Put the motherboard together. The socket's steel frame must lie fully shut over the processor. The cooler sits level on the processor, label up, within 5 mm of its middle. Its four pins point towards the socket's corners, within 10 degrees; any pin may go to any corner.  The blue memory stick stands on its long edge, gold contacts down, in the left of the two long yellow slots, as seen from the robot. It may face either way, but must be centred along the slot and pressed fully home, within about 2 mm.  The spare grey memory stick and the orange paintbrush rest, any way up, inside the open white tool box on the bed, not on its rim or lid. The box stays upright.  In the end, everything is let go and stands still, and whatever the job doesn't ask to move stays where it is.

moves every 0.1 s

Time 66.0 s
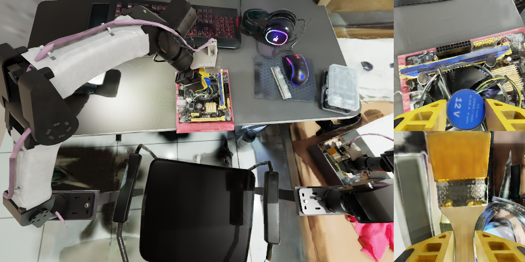C573 R670708273495599510592500538024 L507622328563577490484500401033

R499490500500500501511 L500501499
R503479503
R505453505
R511429507502499496500 L499502499
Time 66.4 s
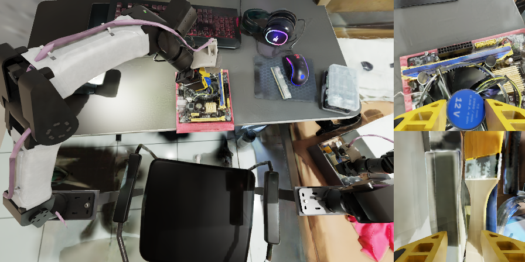C573 R664702270489599507592507537030 L507622328563577490484501401033

R521412511504499493500 L498502498499500500514
R523408513504499492500 L499502498499500500510
R515410510503499495500 L499499498499500500510
R505414506 L499496498
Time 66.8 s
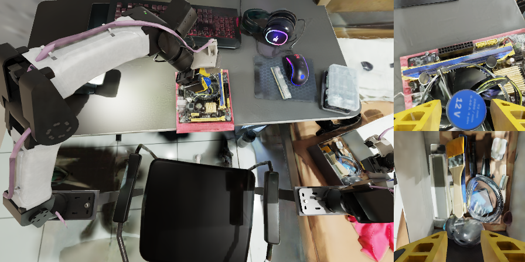C573 R670675273496599510593500537030 L507622328564577490484501401043

R499415504 L499491498500500500500
R498414503 L499486498501500499500
R500412504 L499478499502500498500
R503409506 L499470499504500497500
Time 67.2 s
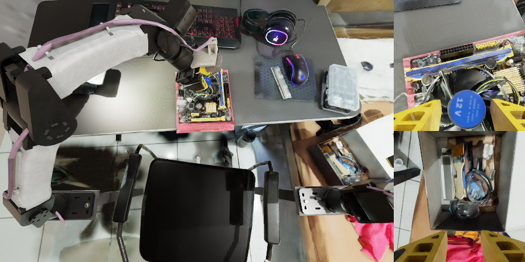C573 R670649272495599509593501537030 L507620329564576492484503401043

R500410506501500497500 L496457496502500498500
R496412506501502496500 L493448493
R486419509501503496507 L481451482498500501500
R479425515502503495507 L469457471497500502500
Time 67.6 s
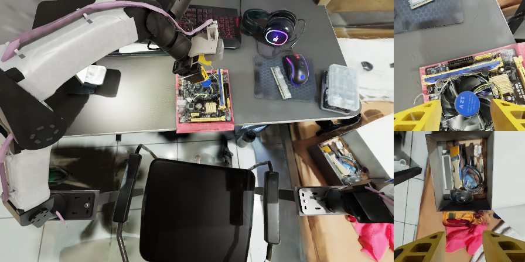C573 R669625273498600509594499534034 L506606327566575494484506402043

R463438525503503495508 L458466460495500504500
R452447531504504494505 L454473459495500504500
R443459538506506493507 L457481466496500503500
R437470540508508494500 L461487470496501503500
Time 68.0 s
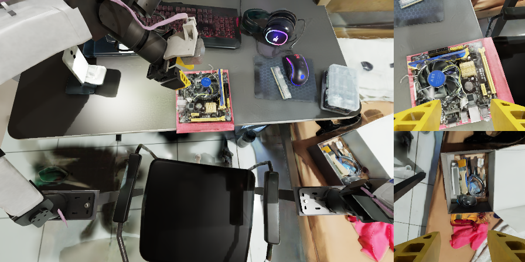C573 R656611281502600509594495533041 L495596316565576493485504401043

R434481541510510495506 L471493477496501502500
R436484543511511495500 L479496482496502502500
R438487546514512496506 L487500489497502502500
R440488549516513497505 L491503493497501502500
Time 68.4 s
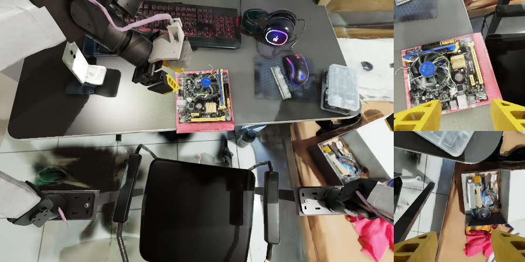C573 R628608292504599512595493530049 L488593311564576492484503401043

R440490550518514498507 L493504494497501502500
R440490554520515499505 L493504495497501502500
R439491557521515502506 L494502496
R438492559523515504500 L494502496
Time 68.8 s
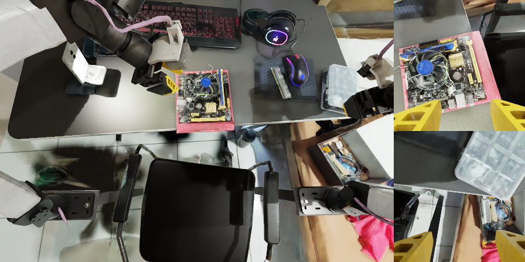C573 R609609301504598518596491525056 L488593310564577492484502401043

R437498561522515507506 L495501496
R434500563523514509505 L497500497
R438500561523513510506 L499500498
R441496560523511512500
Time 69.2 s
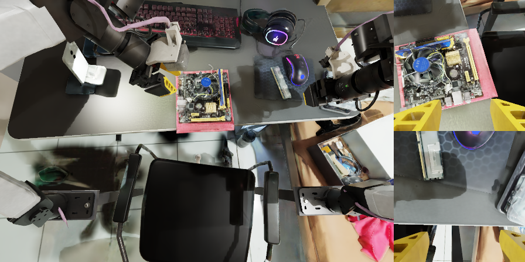C573 R587615313502597525599494515063 L487594309563577490483500401043

R454490552522509511500
R464485546520507510500
R476479539519505508500
R483477534517503506500
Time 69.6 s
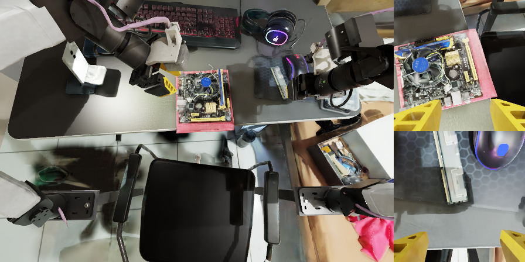C573 R579618318499595530600499507064 L487594309563577489483500401043

R487476530516501505500
R487477528515499504500
R487478527514498504500
R488478526514498503500
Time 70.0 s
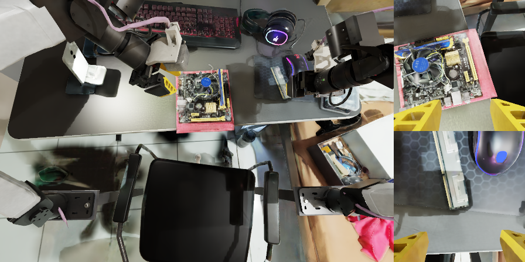C573 R578617320498594533600500506064 L487594309563577489483500401043

R489480523513498503500
R492485517510499502500
R495490511507499502500
R498492507504500501500
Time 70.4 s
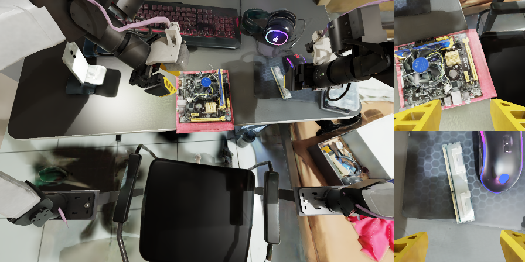C573 R576614325496591540600501507064 L487594309563577489483500401043

R499494504
R500496501
R500498499
hold
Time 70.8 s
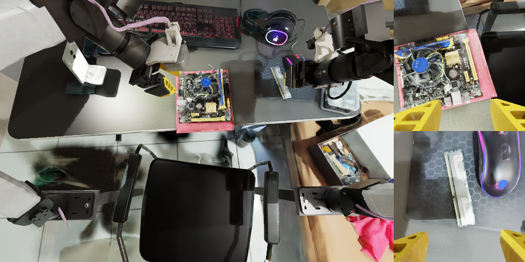C573 R576612326496590542600501507064 L487594309563577489483500401043

hold
R501502498
R501502498
R500502498
R500502498
R501502498
R501502498
R501502499
R501502499
R501502499
R501501499
R501511501498497500500
R501521503497495500500
R500540506495490499493
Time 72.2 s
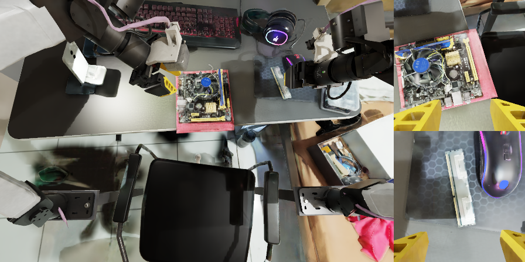C573 R576614326495591542600501509063 L487594309563577490483500401043

R500558508492486499493
R500555508493486499493
R499541508495487500500
R497523508500490502500
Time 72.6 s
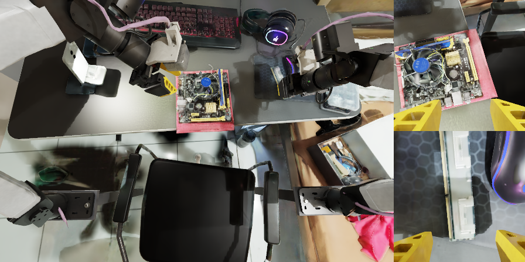C573 R577629327495594533598499519056 L487594309563577490483500401043

R496517508501493502500
R497518505501496502500
R498520502499497502500
R499519499
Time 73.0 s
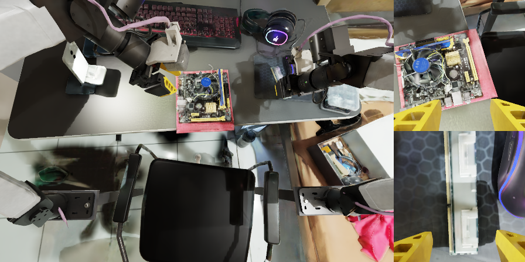C573 R576632329493594534598499522056 L487594309563577490483500401043

R500517499
R500515499
R500515499
R500515499
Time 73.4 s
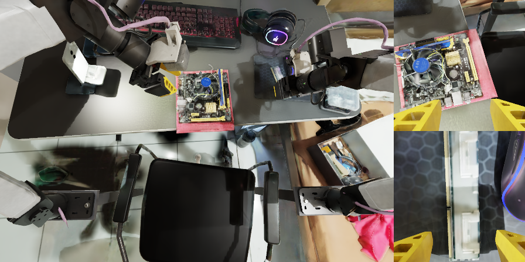C573 R576633329492594535597500522056 L487594309563577490483500401043

R500514498
R500513498
R500512497
R500511497
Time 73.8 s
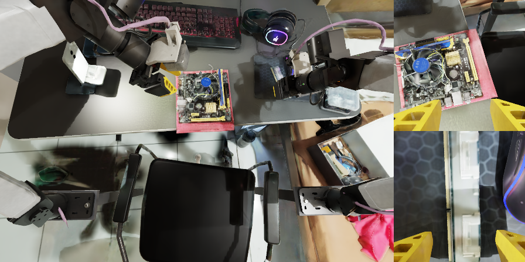C573 R576634329492593535597500523056 L487594309563577490483500401043

R500511497
R500511497
R501509497
R501505498
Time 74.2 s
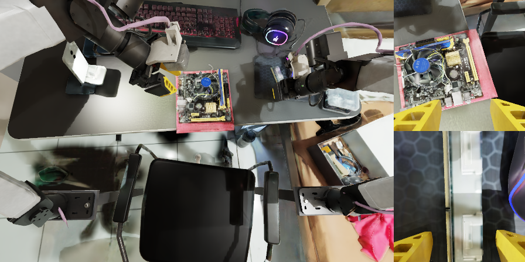C573 R576636329491594533597501523056 L487594309563577490483500401043

hold
R500502499
R500502499
R500502499
R500502499
R500502498
R500502499
R500502499
R500501499
R500502499
R500501499
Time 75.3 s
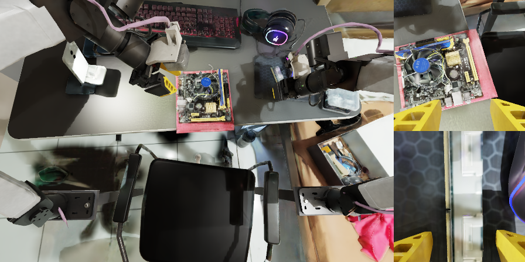C573 R576636329491594534597501524056 L487594309563577490483500401043

R500501499499501499467
R500501499499501499467
R501502498499501499482
R501501497499501499494
